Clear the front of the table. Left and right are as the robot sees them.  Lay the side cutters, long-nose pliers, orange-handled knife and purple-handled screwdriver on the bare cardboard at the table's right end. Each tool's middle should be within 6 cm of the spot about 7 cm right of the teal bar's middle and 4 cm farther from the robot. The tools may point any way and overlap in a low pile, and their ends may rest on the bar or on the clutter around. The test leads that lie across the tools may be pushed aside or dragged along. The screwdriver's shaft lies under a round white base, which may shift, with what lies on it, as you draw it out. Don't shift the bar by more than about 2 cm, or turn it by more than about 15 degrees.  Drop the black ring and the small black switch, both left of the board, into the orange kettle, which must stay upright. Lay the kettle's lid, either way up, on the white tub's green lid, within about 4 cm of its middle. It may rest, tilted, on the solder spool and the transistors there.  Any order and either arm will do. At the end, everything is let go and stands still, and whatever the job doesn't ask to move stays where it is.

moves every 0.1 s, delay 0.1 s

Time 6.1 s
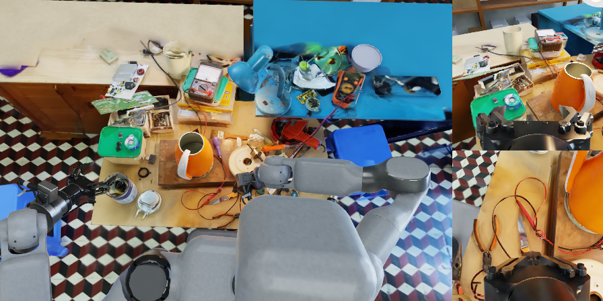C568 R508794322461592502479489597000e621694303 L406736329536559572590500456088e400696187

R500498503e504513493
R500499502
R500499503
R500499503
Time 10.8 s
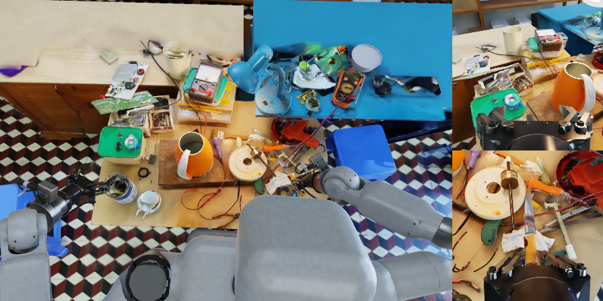C568 R571782331480593530591506542020e649676255 L406736329536559572590500456088e400696187

R552504509498527499490
R546515507498528499490
R538523506499528500490
R526530500498528500490
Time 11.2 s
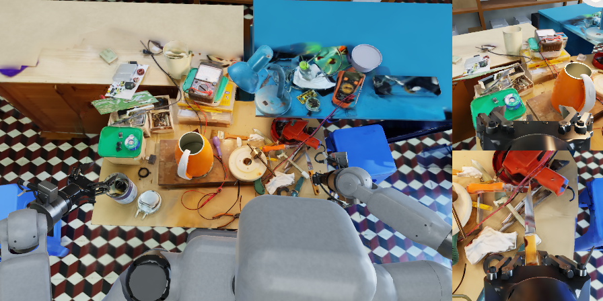C568 R589787335493594533600506503020e649678251 L406736329536559572590500456088e400696187

R518532500498528500490
R508534499498525500490
R506536499498525500490
R502539499499514500490
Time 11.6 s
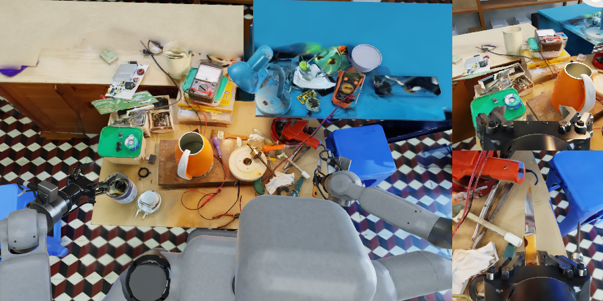C568 R594798336504595532595507468020e648679259 L406736329536559572590500456088e400696187

R501541499499503500490
R501533498
R502523499e497514507
R501511501500500500514e499510500
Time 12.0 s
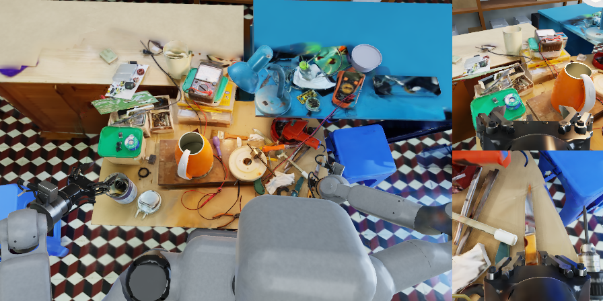C568 R594813336506595531592506462020e645684269 L406736329536559572590500456088e400696187

R500504500500501500511
R500499501501500500510
hold
hold
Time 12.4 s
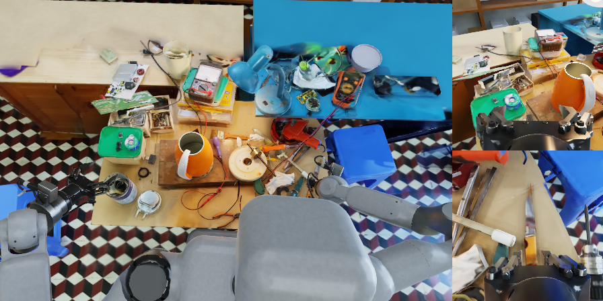C568 R594814336507595531592506461030e645686268 L406736329536559572590500456088e400696187

hold
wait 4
R500484500
R500468500
R497456503501489500500
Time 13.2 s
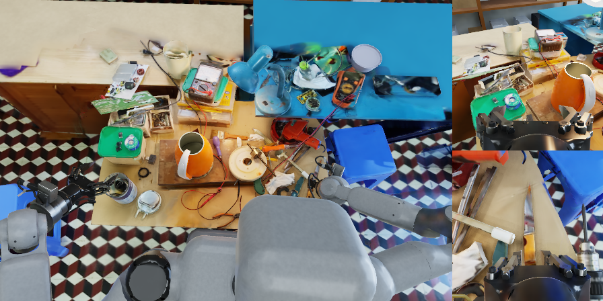C568 R594810335507595531592506461030e646685265 L406736329536559572590500456088e400696187

R495454502502478500500
R491456498503474501500e508494452
R486459493503473501500e506498454
R476467485503472502500
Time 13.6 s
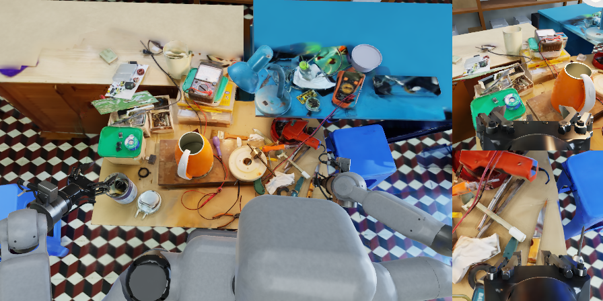C568 R591792333495594533600507497030e650680249 L406736329536559572590500456088e400696187

R469472481503472502500
R464483476503473503500
R462490475503473503500
R461499472504473504500
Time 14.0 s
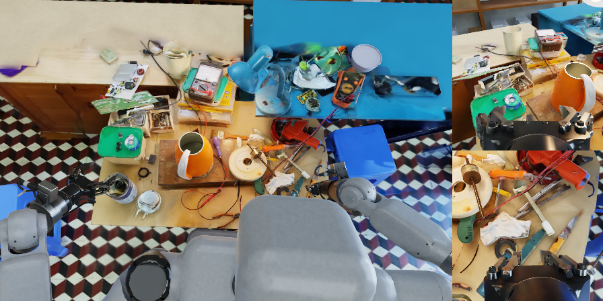C568 R579784325480592533594509532030e650680238 L406736329536559572590500456088e400696187

R477498482500483502500
R479498482499484501500
R470496479501476501500e500485515
R462497473502470502500
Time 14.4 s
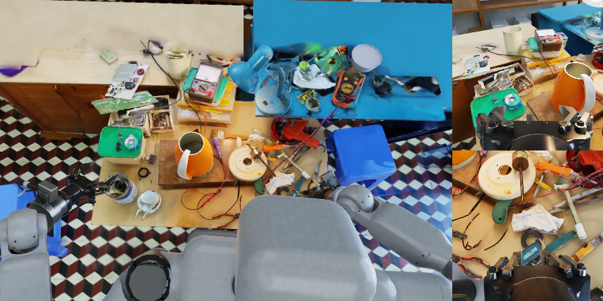C568 R566784314466591525577511563030e650677239 L406736329536559572590500456088e400696187

R462499472502471503500
R463500472503472503500
R463504470502472503500
R462506470501471503500e486473560
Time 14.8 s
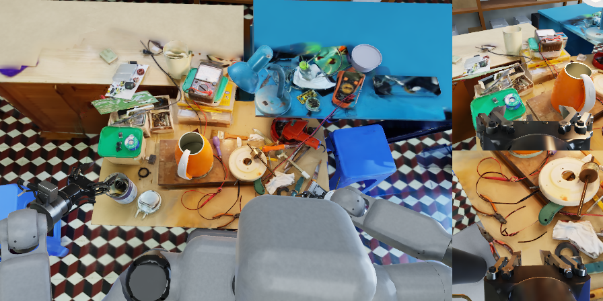C568 R550784303454588512544511589030e647669254 L406736329536559572590500456088e400696187

R463514472503472500500e478479574
R464522474504472498500
R466532477504474497500
R472541485506476495500
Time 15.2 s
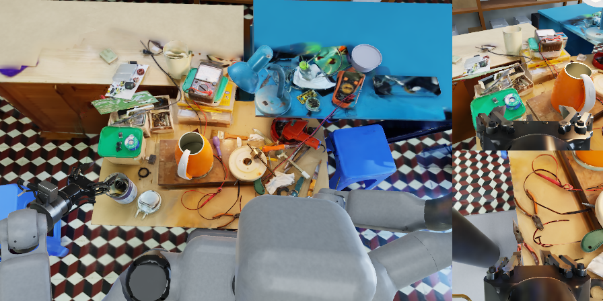C568 R536792292454589498506505600030e637665281 L406736329536559572590500456088e400696187

R481538491505481495500
R487531494504486496500e472523538
R494517500503493498500e487514517
R498506501
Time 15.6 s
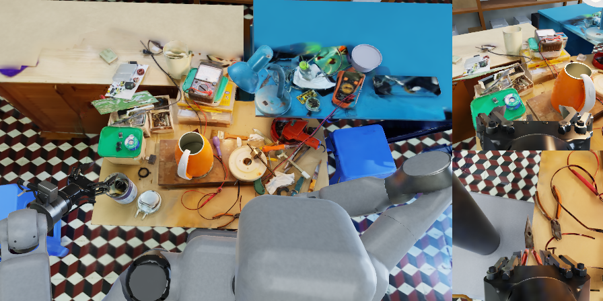C568 R530804289459591494486500599030e626671299 L406736329536559572590500456088e400696187

R500501503
hold
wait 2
R495508501
R490516499
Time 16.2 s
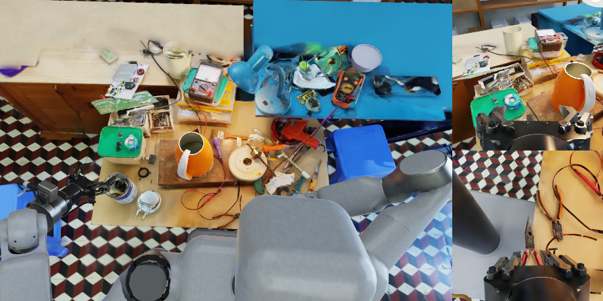C568 R529805290459591495485499599030e624674301 L406736329536559572590500456088e400696187

R489521498
R491521498
R494516500
R496512500
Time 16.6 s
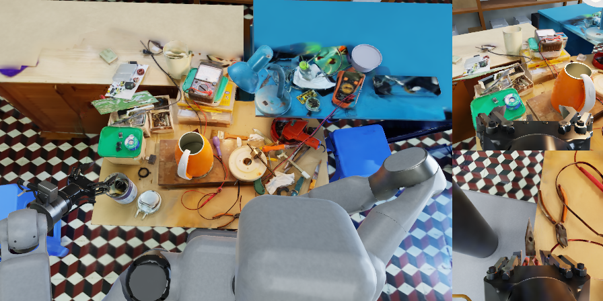C568 R525813289459591494485499599030e620680306 L406736329536559572590500456088e400696187

R498508501
R499506500e492501507
R500503501500500500470e493498506
R502502500500499499470
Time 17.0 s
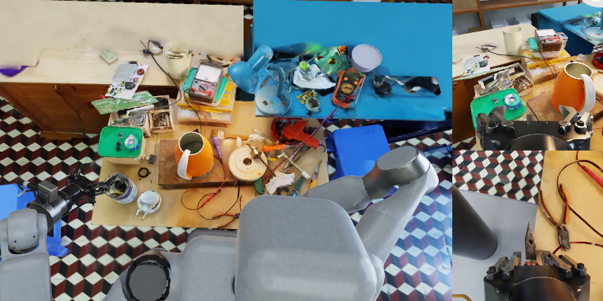C568 R524815289458591495485499599021e618682307 L406736329536559572590500456088e400696187

R503502499500500499479
R503502500500500499483
R503502500500500499483
R503501500500500499483
R503501500
R503501500
R503501500
R503501500
R503489500
R503477500
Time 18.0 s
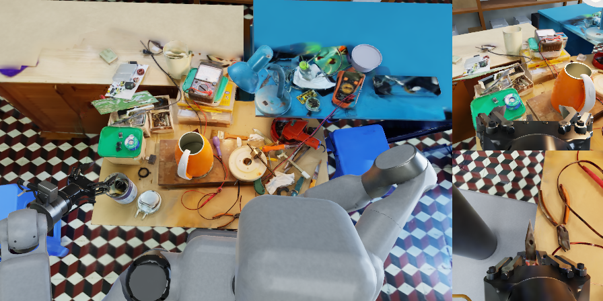C568 R525815289460591495485499599018e618681307 L406736329536559572590500456088e400696187

R497460500497505504490
R495452500494511508490
R499450504492517512490
R503451507491520514490
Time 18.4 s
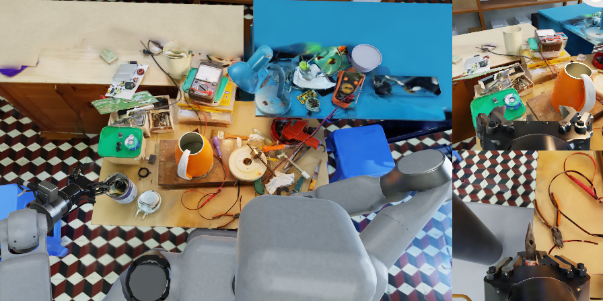C568 R526800289454589493496505600018e627672297 L406736329536559572590500456088e400696187

R519457516494522509490
R529461524496523505490e541495413
R541474531498525500490e534507411
R548485537500527497490
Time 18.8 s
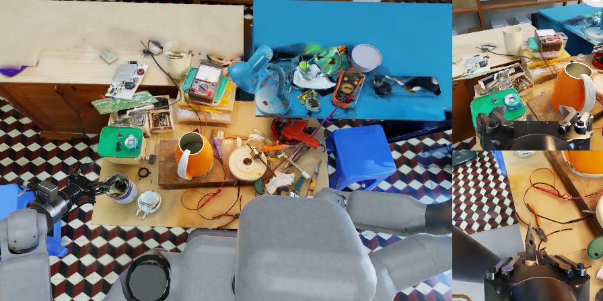C568 R538784297446584504532516593018e645669265 L406736329536559572590500456088e400696187

R551492539501527496490
R552494539501526496490
R554496541501527495490
R554496542501527495490
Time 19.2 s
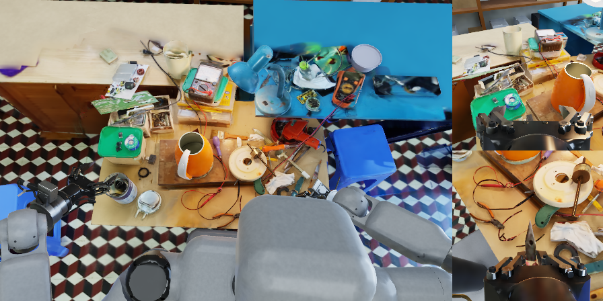C568 R560783312458588522566513574018e650677240 L406736329536559572590500456088e400696187

R555495541501526495490
R555496542503527495490
R533497526502516497490
R510497507500504499490
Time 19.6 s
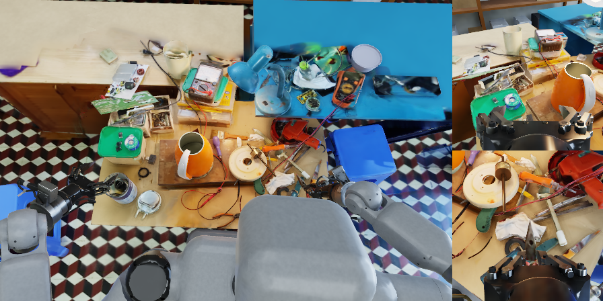C568 R579783326473589535587507549018e650681233 L406736329536559572590500456088e400696187

R523497516499510498490
R546497530499521495490
R557504539500526493490
R554511539500526494490
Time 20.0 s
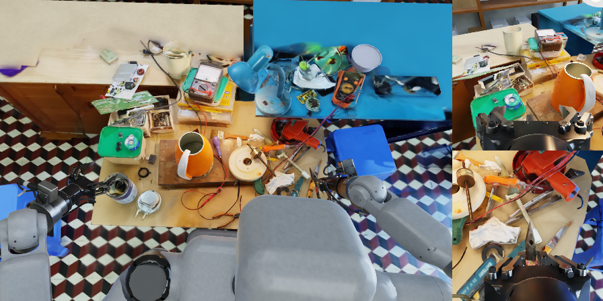C568 R593783336487591539597503526018e650679238 L406736329536559572590500456088e400696187

R541525527500526496490
R529533519500527498490e497497542
R514541507499525500490e495506544
R507541506500524500490
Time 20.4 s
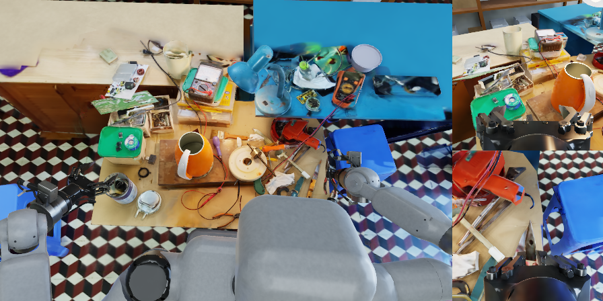C568 R606796345505591540599501487018e648676255 L406736329536559572590500456088e400696187

R501541501500514499490
R500539501500503499490
R500530501
R502521501e497513508
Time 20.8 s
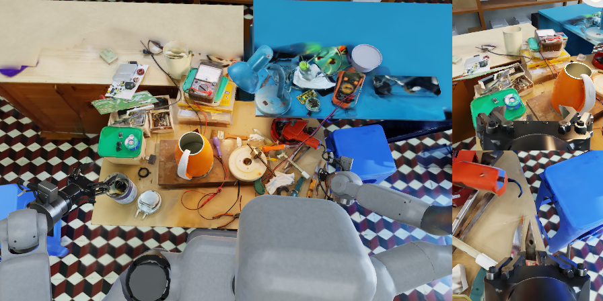C568 R606810344510592539597500476018e646679267 L406736329536559572590500456088e400696187

R500508503501501500514e500509501
R500501503501501500511
R500497504501500500509
R500498502
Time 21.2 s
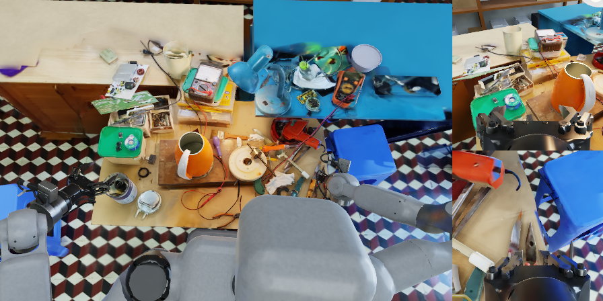C568 R606814344510592539597500476027e645682269 L406736329536559572590500456088e400696187

R500498502
R500498503
R499498503
R499499502
hold
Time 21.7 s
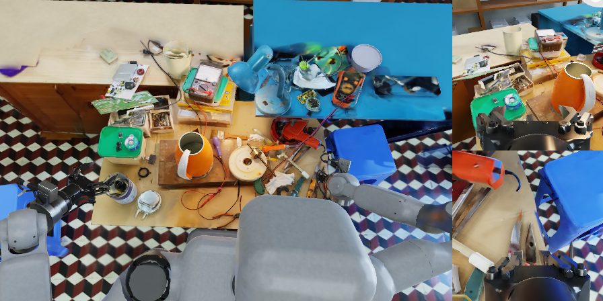C568 R606813345510592539597500476027e645681268 L406736329536559572590500456088e400696187

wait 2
R500485500
R500470500
R497455500500491500500
R492447499500481501500
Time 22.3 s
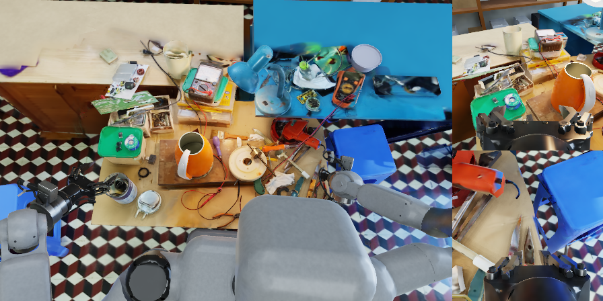C568 R606803345508592539598499481027e647679260 L406736329536559572590500456088e400696187

R481448493501477501500e509499447
R470454487501475501500e505505454
R455469481501474501500
R450482479501474501500
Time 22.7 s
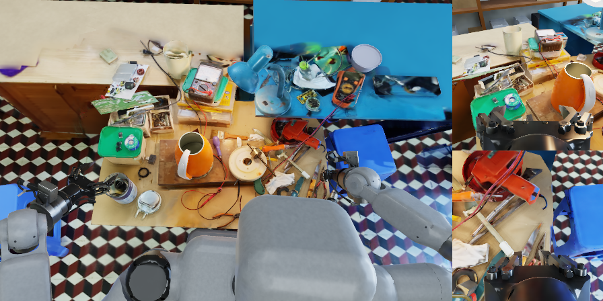C568 R596785340494591541599499517027e650678246 L406736329536559572590500456088e400696187

R444493474499473501500
R446498473499473500500
R445501472500473500500
R445502471499473500500
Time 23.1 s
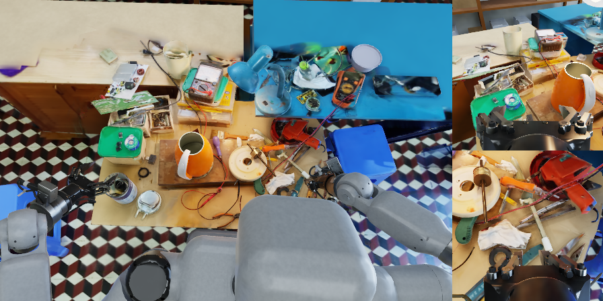C568 R574783331479591536585499553027e650678247 L406736329536559572590500456088e400696187

R446502470499473500505
R447501472499473500505
R446502471499474500500
R446501472499473500500
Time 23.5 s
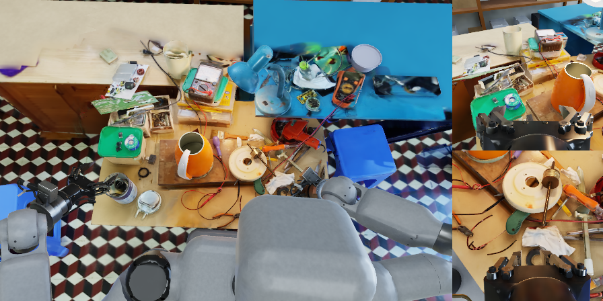C568 R555783321468591526562499578031e648676258 L406736329536559572590500456088e400696187

R447505471499473501500
R448508473499473500500
R451518474499473500500e464488571
R454526479500473500500e454490574
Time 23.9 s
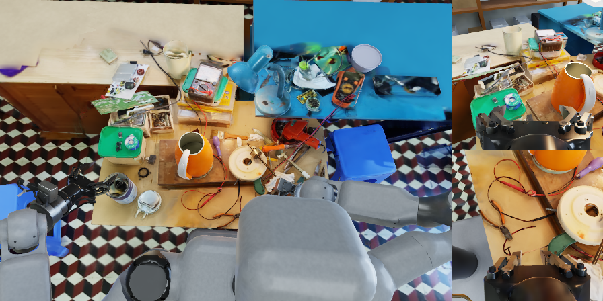C568 R530786309459591510523500597032e637673283 L406736329536559572590500456088e400696187

R469536485500476499500
R476541490499478499500
R486538494499483499505
R491531497500487499505
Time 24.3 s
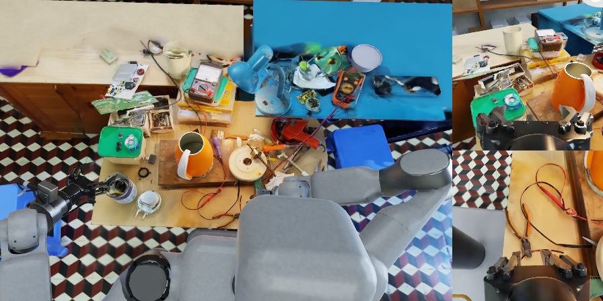C568 R520798304458591498493500600032e623673302 L406736329536559572590500456088e400696187

R498517498500494499500e483502515
R500506499e491498507
R502501501
hold
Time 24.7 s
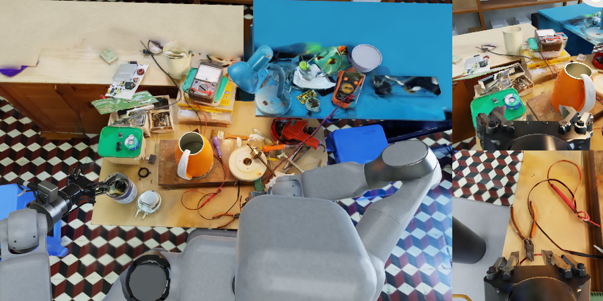C568 R518804303459591494485500599036e616676309 L406736329536559572590500456088e400696187

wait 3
R495514499
R490526498500502500500
R490527495
R492521497
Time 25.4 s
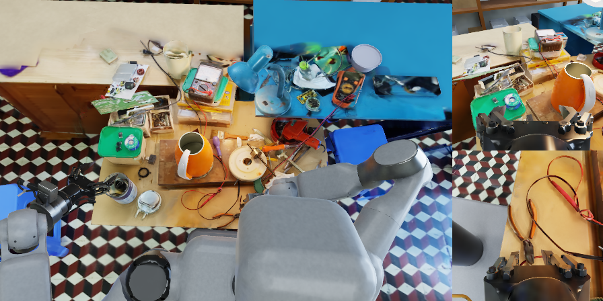C568 R516810303459591495486499599036e614680311 L406736329536559572590500456088e400696187

R495513499
R497508499
R499503500500500500464e492497505
R499502499500500500464e492494506
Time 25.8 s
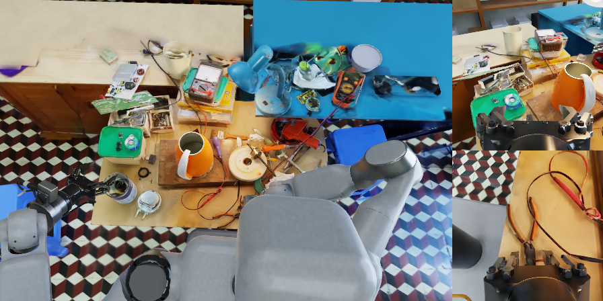C568 R514815303459591495487499599027e611684313 L406736329536559572590500456088e400696187

R500500500
R500500500500500500508
R501499500500500500508
R501499500500500500507
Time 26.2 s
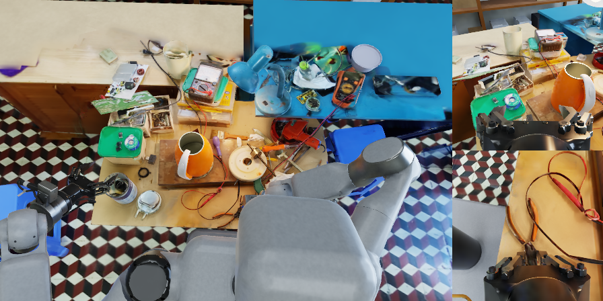C568 R514814303459591495487499599023e610682314 L406736329536559572590500456088e400696187

hold
Re504504497
Re504504497
R499500497
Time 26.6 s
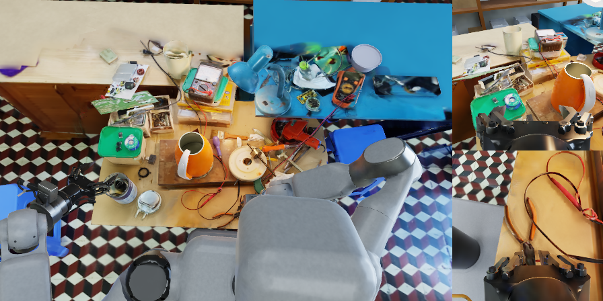C568 R514814304459591496487499599026e610683313 L406736329536559572590500456088e400696187

R500500498
R500501498
hold
hold
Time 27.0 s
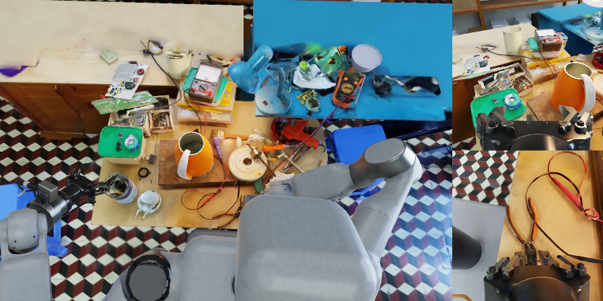C568 R514814303459591495487499599026e611682313 L406736329536559572590500456088e400696187

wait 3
R500487500
R500475500
R499459503500508501500
R500451502500515501500
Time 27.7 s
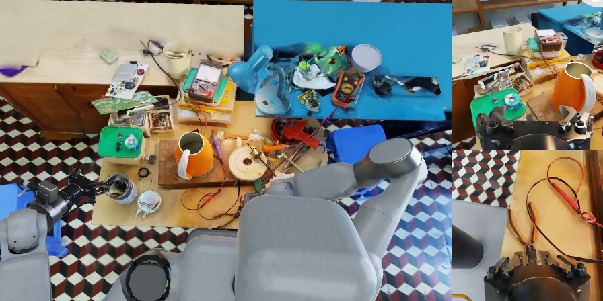C568 R515806303459591497492500600026e615678309 L406736329536559572590500456088e400696187

R507447503501521501500
R513449504501524501500e531476468
R526459508500526501500e532476462
R537469512501526500500
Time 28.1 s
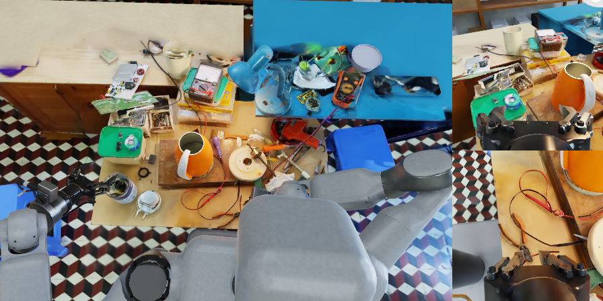C568 R521787306459591511526500597026e628672296 L406736329536559572590500456088e400696187

R546483515500528499500
R547491514500527500500
R549497516500527500500e524496452
R549498516500528500500e519497455
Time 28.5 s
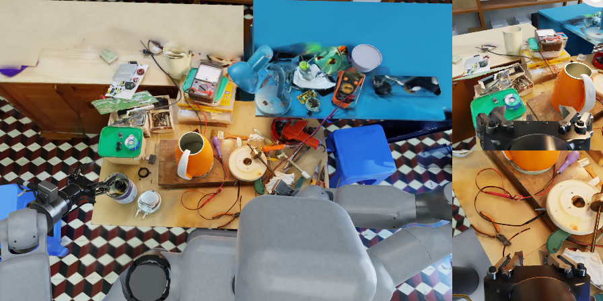C568 R537782312466591524558500582026e640670278 L406736329536559572590500456088e400696187

R550498518501528500500
R550498517500528500500
R550499517500528500500
R551499520501527500500
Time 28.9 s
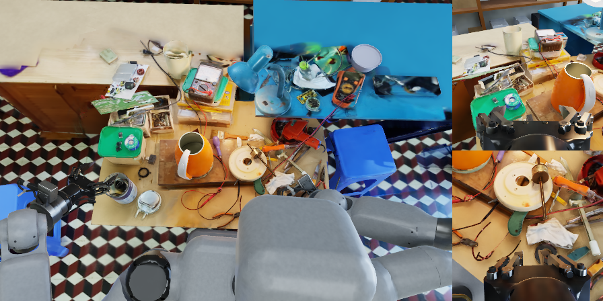C568 R560782319480591536588500548026e648672258 L406736329536559572590500456088e400696187

R552499519500528500500
R552498519500528499500
R551500520501528499500
R552504520501528500500
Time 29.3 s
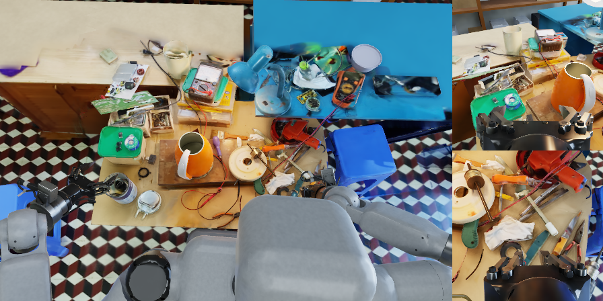C568 R577782326494591540599500515026e650675249 L406736329536559572590500456088e400696187

R548516517501528500500
R544527516500528499500
R530542508499525499500
R521549505499523498500e491512551
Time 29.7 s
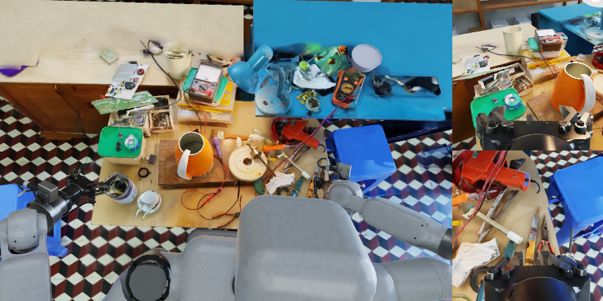C568 R595791334511591541596501471026e648676255 L406736329536559572590500456088e400696187

R510549500498513499500e491520540
R503545500499504499500
R503533499
R502523499
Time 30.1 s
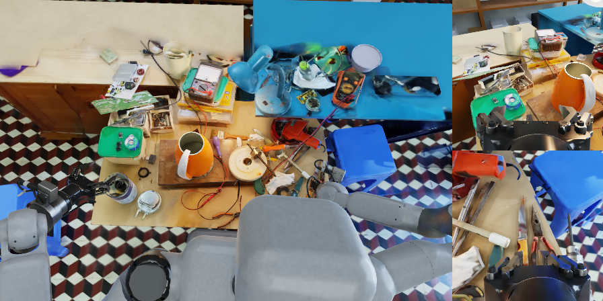C568 R597808334516591538592500461026e645680269 L406736329536559572590500456088e400696187

R503511500500501500509
R502504500500500500509e501504498
R502500500500500500506
hold
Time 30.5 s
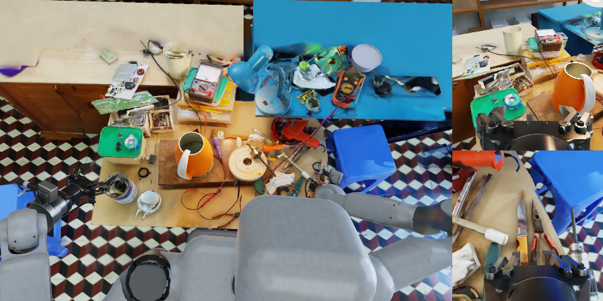C568 R597811334516591538592500461033e644682271 L406736329536559572590500456088e400696187

hold
hold
R501486500
R501471500
R498453502500497502500
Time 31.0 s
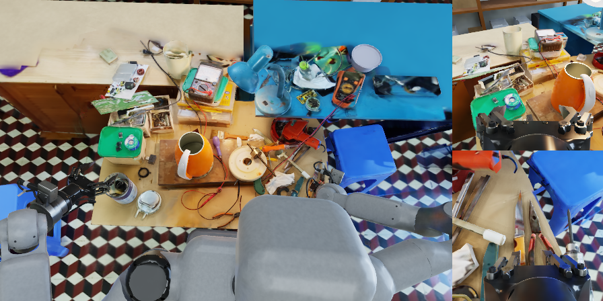C568 R599806333517591537592499461033e646680266 L406736329536559572590500456088e400696187

R496442503499494503500
R488437509500493504500
R478437514500492505500e504500471
R463452522500491505500e499500506
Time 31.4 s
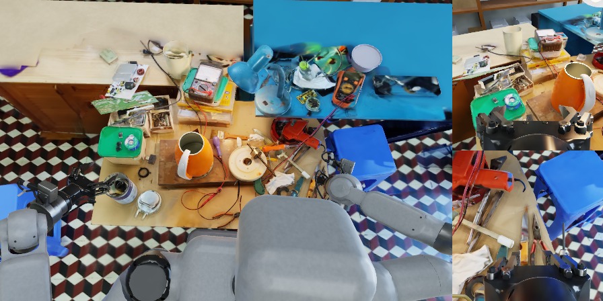C568 R594783334509593535595503470033e648676257 L406736329536559572590500456088e400696187

R451468528500491505500
R444486529498491504500
R445493532498492503500
R444498532498492504500e479507556
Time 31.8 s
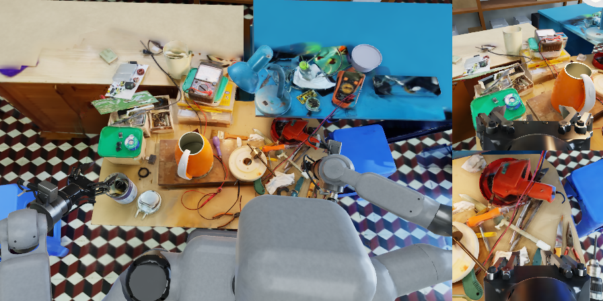C568 R575775343499594533598508480033e645675267 L406736329536559572590500456088e400696187

R444500531498491504500e478514550
R444501531498492504500
R443500532498492504500
R443499532498492505500
